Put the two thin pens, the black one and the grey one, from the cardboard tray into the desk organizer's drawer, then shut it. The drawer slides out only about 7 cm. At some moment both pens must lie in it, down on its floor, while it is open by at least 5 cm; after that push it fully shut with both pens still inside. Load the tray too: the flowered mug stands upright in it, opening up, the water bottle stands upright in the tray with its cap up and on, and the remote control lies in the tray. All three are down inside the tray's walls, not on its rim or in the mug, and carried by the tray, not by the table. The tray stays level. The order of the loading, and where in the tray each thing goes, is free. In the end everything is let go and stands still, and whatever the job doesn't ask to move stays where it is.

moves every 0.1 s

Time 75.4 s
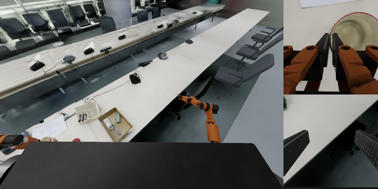C552 R602690392499565576600503499073e607649253 L295719283478597509579512560005e338611207 E500552

hold
hold
hold
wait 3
L513499504
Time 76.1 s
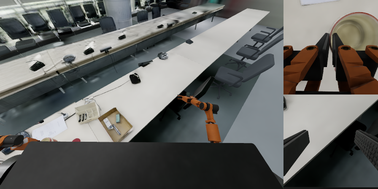C552 R602690392499565576600503499073e607649253 L296720283478597509579513560005e339613207 E500552

L526499509500501500496
L531500511500502500496
L531500510500502500496
L532500511
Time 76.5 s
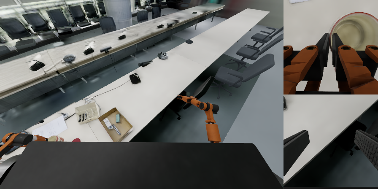C552 R602690392499565576600503499073e607649253 L309720287478597509580512558005e342616207 E500552

L532500511500502500496
L532500512
L531501510500502500496
L532500512
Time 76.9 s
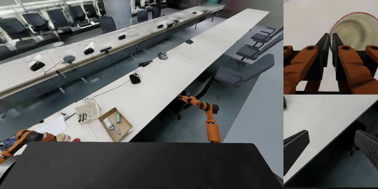C552 R602690392499565576600503499073e607649253 L323720292478597510582512556005e345621209 E500552

L532500511500502500496e514516504
L532499512500503500496e515517505
L532499512
L532500511501502500496
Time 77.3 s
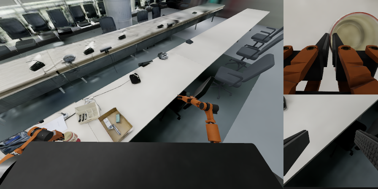C552 R602690392499565576600503499073e607649253 L337720296479597511584512554005e350627212 E500552

L532500512
L532500511500502500496
L531500511
L532499512500502500496
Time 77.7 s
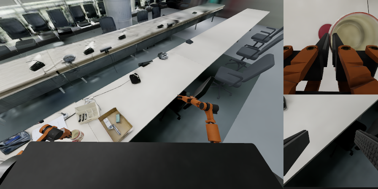C552 R602690392499565576600503499073e607649253 L350720301479597511585513551005e356633216 E500552

L532500511
L532500511500502500496e520516511
L532499512e522516511
L532499513501502500496
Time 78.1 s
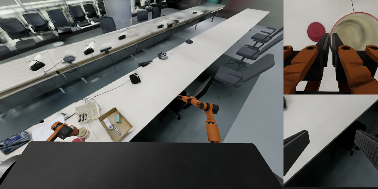C552 R602690392499565576600503499073e607649253 L364720306479597512586513549005e363639221 E500552

L532499512
L532500511500502500496
L533500511
L532499512500502500496
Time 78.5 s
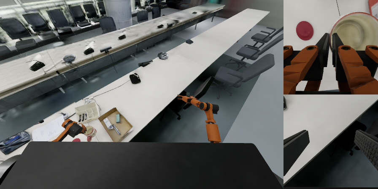C552 R602690392499565576600503499073e607649253 L377720310479597513587513547005e371644227 E500552

L532499511
L532499512500502500496e525511513
L531500512e526510512
L532500512501502500496
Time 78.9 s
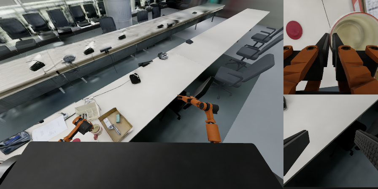C552 R602690392499565576600503498073e607649253 L391720315479597513589513544005e380648233 E500552

L532499511
L531499511500502499496
L532500511
L532500511500502500496
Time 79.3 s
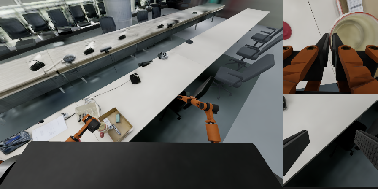C552 R602690392499565576600503498073e607649253 L404720319480597514590512542005e389650239 E500552

L532499511
L531499512500501500496e527504513
L532499512500502500496
L533499512
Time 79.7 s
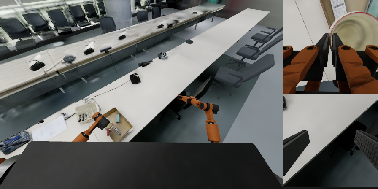C552 R602690392499565576600503498073e607649253 L418720324480597514591513540005e400652245 E500552

L533499512500502500496
L531499511
L531499511501502500496
L518500506
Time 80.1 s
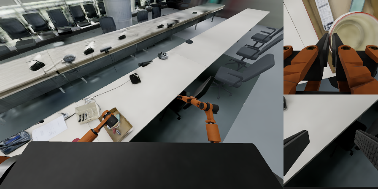C552 R602690392499565576600503498073e607649253 L430720328481597515592513537005e408652251 E500552

L516500506
L519499507500501500496
L520499507
L511499505
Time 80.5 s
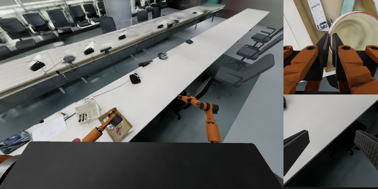C552 R602690392499565576600503498073e607649253 L437720330481597515592513536005e413651254 E500552

L509499504
L510500503500501500496
L510500503
L508499503
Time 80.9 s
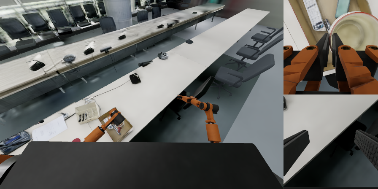C552 R602690392499565576600503498073e607649253 L441720331481597515593513535005e415651255 E500552

L507499503e497498509
L505500502e495498509
L504500502
L505500502
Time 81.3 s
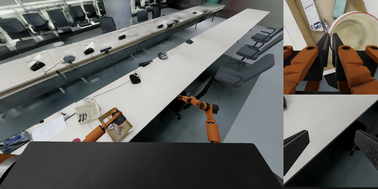C552 R602690392499565576600503498073e607649253 L443720332481597515593513535005e415650258 E500552

L506499502
L504499502
Le495499505
Le494499504
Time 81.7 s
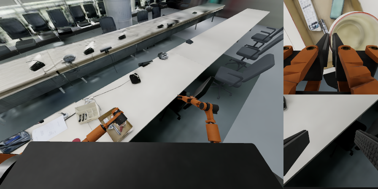C552 R602690392499565576600503498073e607649253 L445720333481597515593513535005e415650259 E500552

hold
hold
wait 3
L500509500500501500496
L501518499
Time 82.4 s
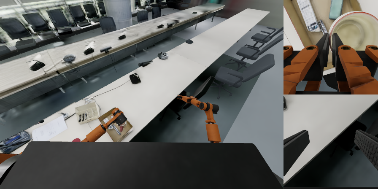C552 R602690392499565576600503498073e607649253 L445722333481597516593512535005e415650259 E500552

L501522499
L500524500
L499527499
L499528500
